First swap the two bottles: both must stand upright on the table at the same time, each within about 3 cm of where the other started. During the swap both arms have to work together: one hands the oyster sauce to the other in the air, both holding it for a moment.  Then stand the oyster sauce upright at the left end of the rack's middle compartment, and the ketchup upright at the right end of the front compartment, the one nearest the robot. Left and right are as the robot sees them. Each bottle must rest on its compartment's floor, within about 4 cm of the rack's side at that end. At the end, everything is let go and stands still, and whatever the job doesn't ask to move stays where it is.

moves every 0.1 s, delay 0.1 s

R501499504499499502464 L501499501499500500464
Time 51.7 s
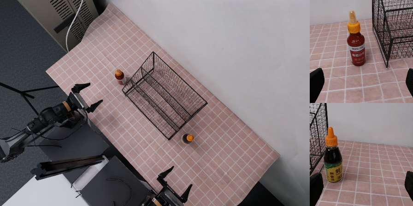C577 R531723219569523569572488432100 L427729318572538557560505420100

R501499507497498503464 L502497503499499501464
R503496515495496506478 L504494505498499501478
R504491521494494508500 L506489507498498501495
R506488528492493510500 L509485510497497501500
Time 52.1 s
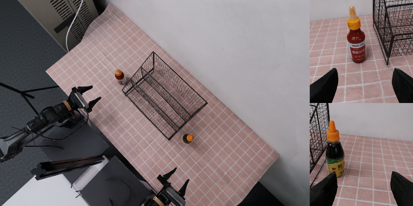C577 R531724222565531569575489435065 L427730318571543557561505421065

R507487532491493511500 L512483513497497501500
R508488535489493512500 L515481517495496502500
R508489536488494513500 L518480520494495503500
R508491536486495514500 L522482524492495503500
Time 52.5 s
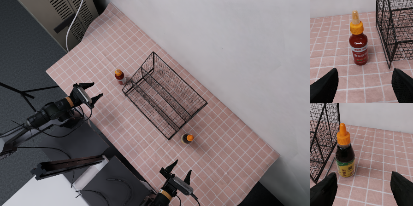C577 R533721232554547569581492442065 L430726322566549556563504422065

R507495534485496515500 L523484525491495503500
R505498523489498510500 L517488519494496501500
R504499519490498509500 L516491517495497501500
R504499518491499509500 L515494516496497502500
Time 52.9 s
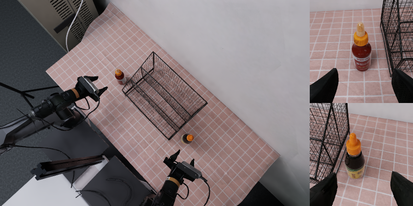C577 R535718242544563564584496446065 L436723329561558554567501425065

R504498519491498508500 L515495516496497502500
R502498516492498507500 L513494514496497500500
R502499513493498505500 L510496511498498500500
R501500511494499505500 L509497509498499500500
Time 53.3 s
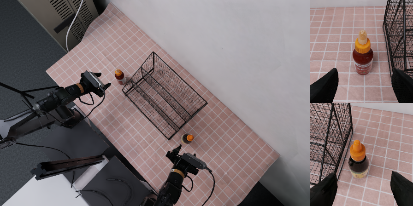C577 R536717247538572559585498448065 L440722333557563553568499427065

R501500510495499504500 L508498508498499500500
R501501509495499504500 L508497508498498500500
R502499509495499504500 L507497508
R502499509495500504500 L507498508498498500500
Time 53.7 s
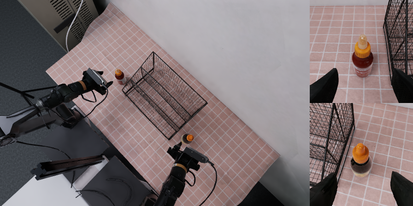C577 R537718250534577554586499449065 L442722335556565552569498428065

R501500507496500503500 L505498506
R500501504498500502500 L504498504
L502498502
L501499501
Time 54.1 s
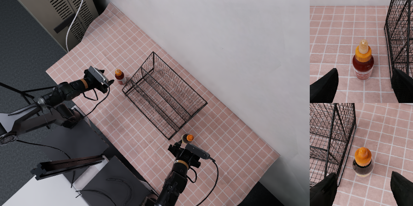C577 R537718252531579552586500449065 L443722336555566552570498428065

hold
hold
hold
hold
hold
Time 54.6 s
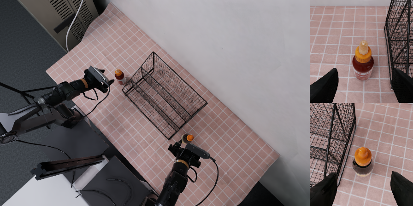C577 R537718252531580552586500449065 L443722337555565552570497429065

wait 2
R502506504 L505505505
R505512508 L509510509
R508520514 L515516516
R510523517 L518516519
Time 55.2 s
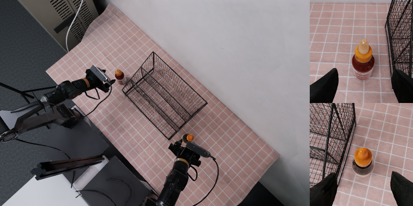C577 R538720253530581551586500449065 L445725338554567551570497429065

R509523517 L518516518502499498500
R506516511 L512509512502499498500
R505513509 L510506510502499498500
R505512507 L509506509
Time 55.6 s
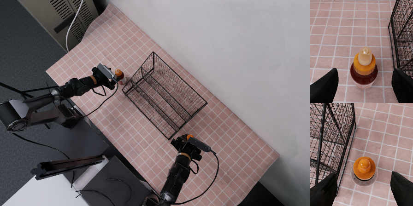C577 R540727258530581551586501449065 L449731343553568550571498429065

R505513507 L510506510
R504512506 L509504509502500498500
R504510505 L509502508502500497500
R503509505 L508501507502501497500
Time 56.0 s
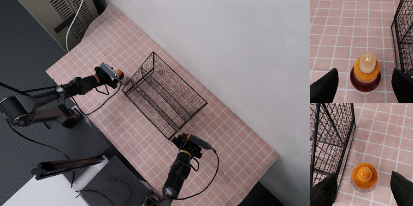C577 R542730260530580551586501448065 L451734345552568551572497430065

R503508504 L508501506502501498500
R503509504 L508501506
R502507503 L507500505
R501505502 L506498504
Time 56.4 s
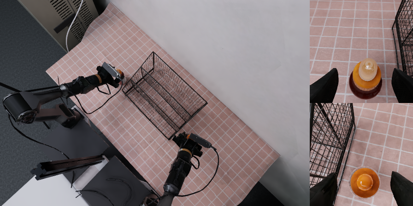C577 R543732262530580551586501448065 L453736347552568551571498430065

R500503500 L504497502
R500502500 L503496502
L503496501
R500502500 L503497501
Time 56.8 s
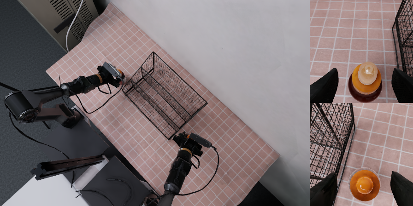C577 R543733262530580551586501448065 L453736348553568551571497430065

L502497501
L501498500
hold
hold
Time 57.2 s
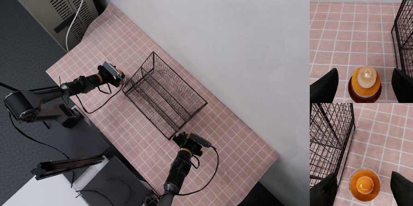C577 R543733262531580552586500449065 L454735348554567552571497430065

hold
R500500500500499500460 L500500500500500500460
R500500500500499500460 L500500500500500500460
R500500500500499501466 L500500500500500500467
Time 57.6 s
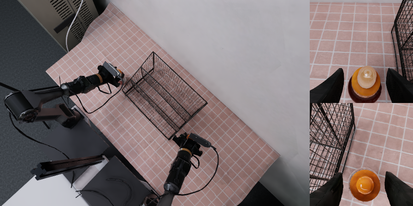C577 R543733262531580552586500449041 L454735348554567552571497430041

R500500500500500501486 L500500500500500500486
R499500500500500501487 L500500500500500500487
R500500499500501501488 L500500500500500500487
R500500499500501501488
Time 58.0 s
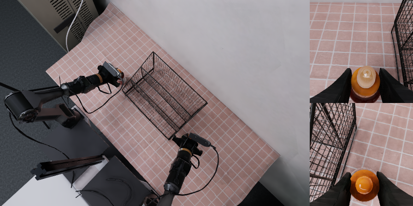C577 R543733263530580552587499451030 L454735348554567552571497430031

hold
hold
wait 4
R500495500 L500495500
R500489500 L500489500
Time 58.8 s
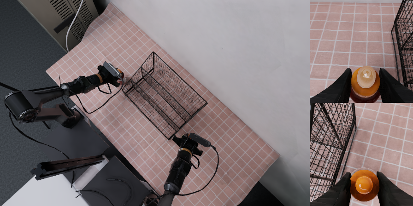C577 R543733262530580552587500450030 L454735348554567552571497430031

R500479500 L500479500
R500469501501501499490 L501470500
R502459503502501498490 L502460502501499498490
R504451506505501496490 L503457502502499498490
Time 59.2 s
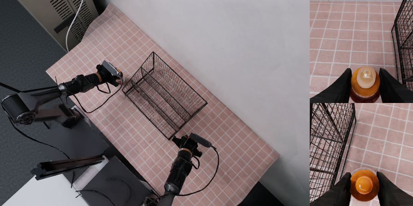C577 R542732260527584547586502448030 L453732347552569551572498430031

R506458507505499494490 L503468502
R505470506505499494490 L502480501
R504479506505498494490 L502488500
R504482506505498495490 L502490500
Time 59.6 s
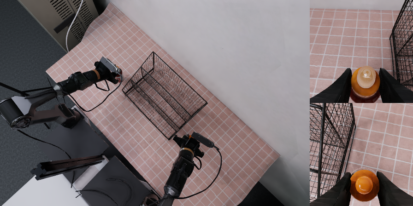C577 R542725261527584547585502447030 L453725348551568552573497431031

R504482506505498494490 L503489501502501497490
R504482506505498495490 L504489501502501497490
R504484506505499495490 L503491501
R504488505504499496490 L502493501
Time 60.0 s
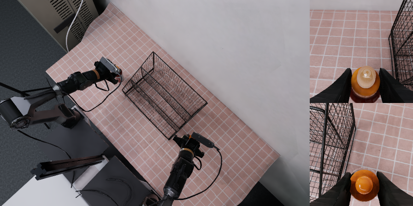C577 R542723261529583548585501447030 L454724348552568552572498430031

R503492504502499497490 L501496501
R502496503 L501498501
R501498501
hold
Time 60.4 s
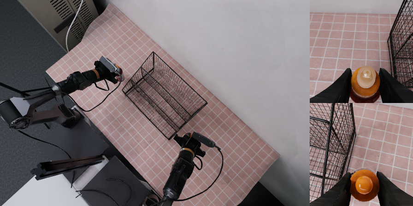C577 R543720262530581551585500448030 L454722348553567552572497430031

hold
hold
R501501496 L496501493
R501500493500501500490 L492501485500502500490
R502500489 L485503473500504500490
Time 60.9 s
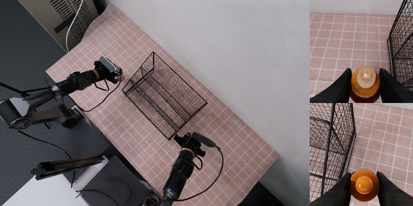C577 R543720262531580551586500449030 L454722347554566552572496431031

R503502484500502501490 L481506464499506502490
R502504485500502502490 L483508467498505502490
R502504484500503502490 L485509465498507503490
R502504482499503502490 L487509461498509502490
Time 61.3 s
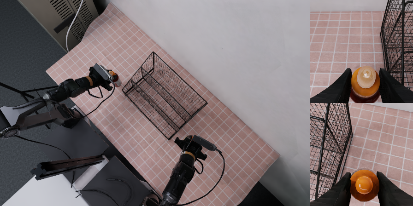C577 R544719259532580551586499448030 L449721338557565550568497426031

R502503480499503502490 L488509456499511502490
R503503476499504502490 L493509454498514503490
R502504471499504503490 L498509454498516503490
R501506474498504503490 L500508464499514503490
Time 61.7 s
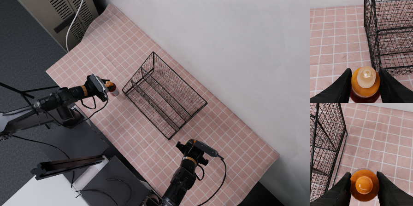C577 R546718253535579551584498446030 L447721324564565542557496418031

R501506472498504504490 L506508464499516503490
R502505469499505504490 L511507463500517503490
R501505474499504503490 L510507470500514503490
R500505475499504503490 L514506472500513502490
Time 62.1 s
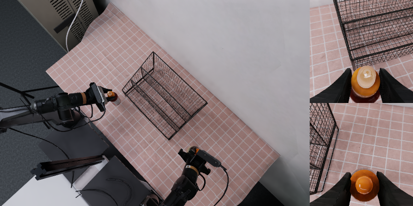C577 R548717245537579550581499442030 L451721311571565528540496409031

R500506474499504504490 L519506472500514502490
R501505474499505504490 L522503472500515502490
R500506475499505504490 L527501471501514501490
R499505476499505504490 L530500469501515500490
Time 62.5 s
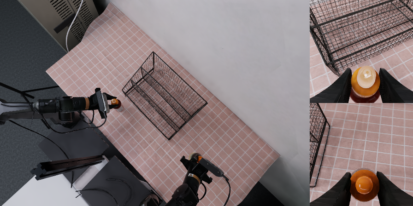C577 R550716237539579548579498438030 L456722302573566517526496404031

R499505475499505504490 L532500467500514500490
R499505475500505504490 L533500467500514500490
R499506475500505504490 L533500466500513500490
R499506475500505504490 L532501466500513500490
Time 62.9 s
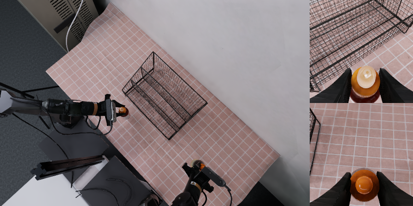C577 R552716229542579545575498434030 L467722292575566505511496401031

R499505476500505504490 L532501466501511500490
R499505476500505504490 L532501466501511500490
R499505477501505504490 L532501466500510500490
R499505477501505505490 L532501466500510500490
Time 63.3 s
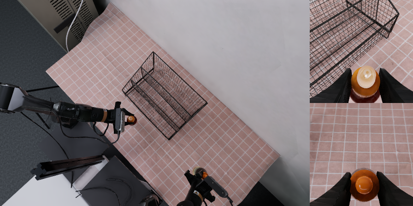C577 R554715221545579542570497429030 L477722281575566496498496400031

R498505478502505505490 L531501465500509500490
R498505478502505505490 L531502465500508500490
R498504479502504504490 L531502465500507500490
R498504481502504504490 L531502465501506500490
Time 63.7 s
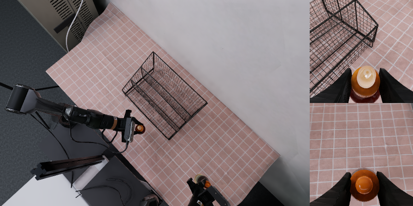C577 R556715212548579538565497424030 L488722270574566489489496401031

R498504482502503504490 L531501465501506500490
R498503485503502504490 L530502466500505500490
R498503487503502504490 L529503467501504501490
R498502489503501504490 L529504468501502502490
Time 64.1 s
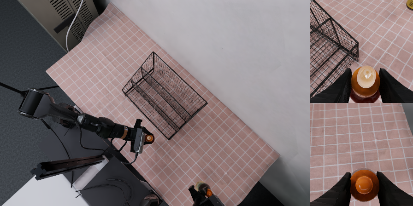C577 R557715205549580535562497421030 L499721258574565484482496402031

R498502495504500504490 L529504469
R497502501504499504490 L530505471
R497504505504499504490 L528505473502498502490
R497504506504499504490 L532506481502494502490
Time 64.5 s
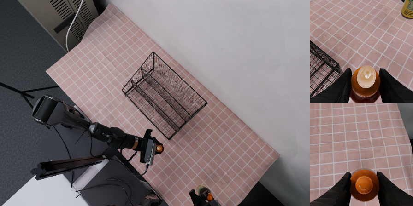C577 R557714201550579534561496421030 L510721247574565482480495402031

R497504505504500504490 L536506488501491502490
R497504505504500504490 L527505496502492502490
R497504505503500504490 L527506507502489502490
R498503503502500503490 L529506515502485502490
